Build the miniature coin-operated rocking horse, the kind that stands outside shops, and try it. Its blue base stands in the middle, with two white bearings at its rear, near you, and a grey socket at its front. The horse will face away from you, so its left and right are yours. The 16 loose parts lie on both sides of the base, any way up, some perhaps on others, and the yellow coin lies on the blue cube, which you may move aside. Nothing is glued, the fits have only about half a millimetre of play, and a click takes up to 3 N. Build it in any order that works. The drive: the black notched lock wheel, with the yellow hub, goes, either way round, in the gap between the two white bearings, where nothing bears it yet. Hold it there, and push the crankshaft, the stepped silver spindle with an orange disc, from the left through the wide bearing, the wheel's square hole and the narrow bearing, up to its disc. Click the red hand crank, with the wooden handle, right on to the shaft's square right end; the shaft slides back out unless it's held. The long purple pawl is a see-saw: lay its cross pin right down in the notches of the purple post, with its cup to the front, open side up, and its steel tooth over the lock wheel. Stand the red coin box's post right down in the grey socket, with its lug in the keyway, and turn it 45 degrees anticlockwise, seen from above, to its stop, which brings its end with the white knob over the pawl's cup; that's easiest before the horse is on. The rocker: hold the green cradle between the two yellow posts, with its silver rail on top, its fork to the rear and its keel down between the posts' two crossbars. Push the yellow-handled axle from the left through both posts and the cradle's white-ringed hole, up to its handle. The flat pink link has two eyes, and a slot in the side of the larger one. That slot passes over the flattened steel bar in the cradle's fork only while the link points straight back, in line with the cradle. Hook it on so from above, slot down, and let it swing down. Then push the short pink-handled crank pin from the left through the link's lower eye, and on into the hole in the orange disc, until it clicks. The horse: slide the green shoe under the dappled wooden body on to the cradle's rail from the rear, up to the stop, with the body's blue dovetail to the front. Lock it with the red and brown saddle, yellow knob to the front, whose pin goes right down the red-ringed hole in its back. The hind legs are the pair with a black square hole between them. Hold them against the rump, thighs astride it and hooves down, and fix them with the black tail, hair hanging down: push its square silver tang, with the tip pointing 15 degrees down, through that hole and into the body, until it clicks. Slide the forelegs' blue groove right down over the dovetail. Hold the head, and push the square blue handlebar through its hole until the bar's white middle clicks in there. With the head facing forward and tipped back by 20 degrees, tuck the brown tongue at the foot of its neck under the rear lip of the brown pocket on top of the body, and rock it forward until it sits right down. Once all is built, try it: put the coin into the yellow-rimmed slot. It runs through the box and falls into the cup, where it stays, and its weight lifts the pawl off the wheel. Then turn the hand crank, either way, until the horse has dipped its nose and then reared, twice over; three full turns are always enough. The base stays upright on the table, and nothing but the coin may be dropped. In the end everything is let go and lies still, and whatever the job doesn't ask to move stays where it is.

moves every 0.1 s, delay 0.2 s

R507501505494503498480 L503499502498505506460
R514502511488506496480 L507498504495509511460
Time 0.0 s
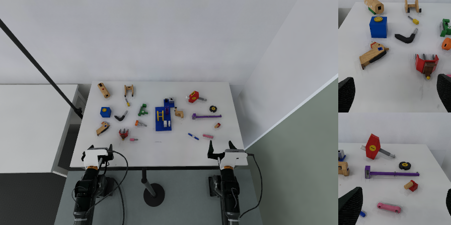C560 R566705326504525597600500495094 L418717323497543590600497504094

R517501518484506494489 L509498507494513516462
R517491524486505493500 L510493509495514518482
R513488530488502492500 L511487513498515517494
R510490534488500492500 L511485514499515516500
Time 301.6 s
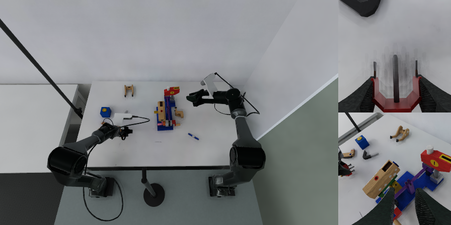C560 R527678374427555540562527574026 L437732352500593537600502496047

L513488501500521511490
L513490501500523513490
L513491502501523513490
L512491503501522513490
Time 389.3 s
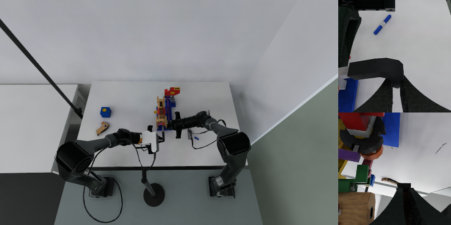C560 R500720353423563508504517402010 L494722334576562517507519402012

hold
R500506502
R501510503
R501515504
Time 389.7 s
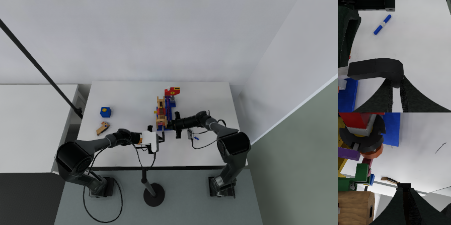C560 R500720353423563508504518402010 L494722334576562517507519402012

R502517505500501500492
R502519505
R504519506500501500492
R505517504
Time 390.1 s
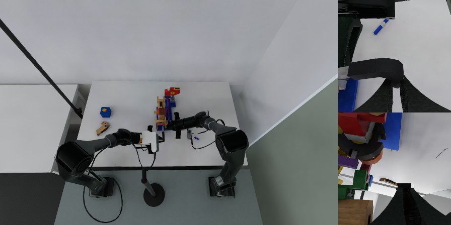C560 R499724354422562507506520402010 L494722334576562517507519402012

R505519505497503499492
R506521506496504498492
R506523507496504497492
R507522506495505496492
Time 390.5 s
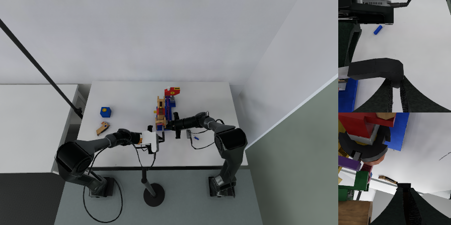C560 R498724355420559507509523403010 L494722334576562517507519402012

R508522509495505496492
R508521511495506496492
R507515512497504497492
R505506509499503498492
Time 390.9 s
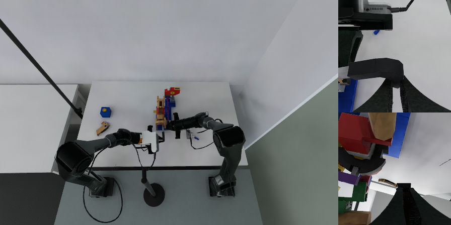C560 R499729356421561507507520402010 L494722334576562517507519402012

R504504506499503499492
R505504503
R504504503
R504503503
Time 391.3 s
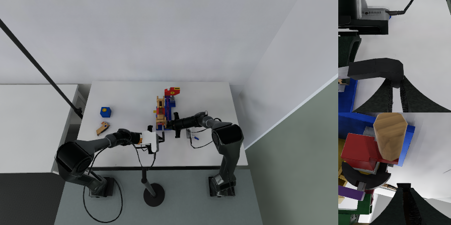C560 R499730358422562507506520402010 L494722334576562517507519402012

R504503503
R504503502
R503503502
R502502501
R502502501
R502501501
R502501501
R502501501
R502501501
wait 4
R500501500500499500492
R499500501501499501492
R499501501
R498501502500499502492
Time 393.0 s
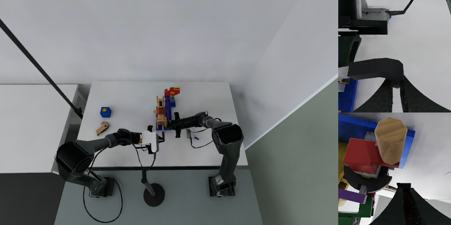C560 R500730358422562508505519402010 L494722334576562517507519402012

R497500501
R497498501
R497496500
R497496500
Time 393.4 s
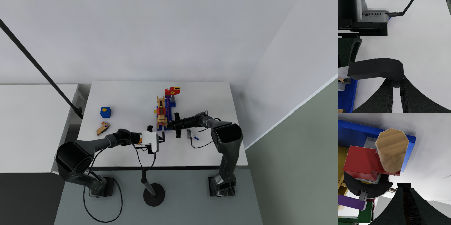C560 R500732359422562508506519402010 L494722334576562517507519402012

R496496500
R497496500
R497496500
R497496500
R497497500
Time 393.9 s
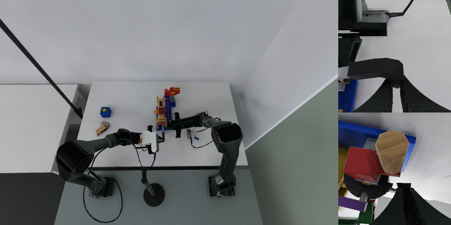C560 R500731359421561507505519402010 L494722334576562517507519402012

R497497499
R498498499
R498498499
R498498499
R499499499
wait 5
R500499499
R500499499500498501492
hold
hold
